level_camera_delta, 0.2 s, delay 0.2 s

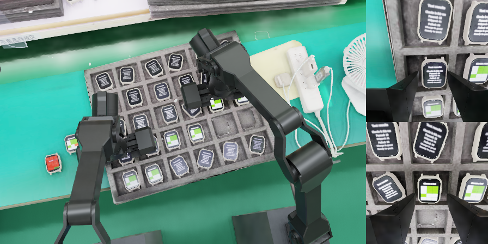R 90 950 314, 0 100 0, 97 0 25, 43. L -154 969 173, 7 100 3, 96 -8 26, 43. Camera 1012, 0 97 26, 100 0 0

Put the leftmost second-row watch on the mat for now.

R500510500499501500501 L491502498500500500502
